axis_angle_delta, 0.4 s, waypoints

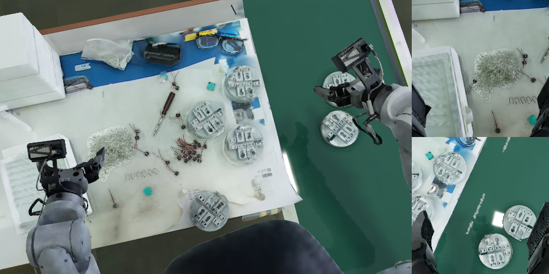R 438 -367 262, 72 24 -65, 32 -95 0, 107. L 456 244 211, 80 -11 -59, -15 -99 -1, 121. Camera 203 10 1148, 21 -7 -98, -30 -95 0

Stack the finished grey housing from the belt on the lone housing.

right position: -3.7 -3.2 -10.2; rotation: -0.35 0.83 0.44 12.3; gripper: 10.7
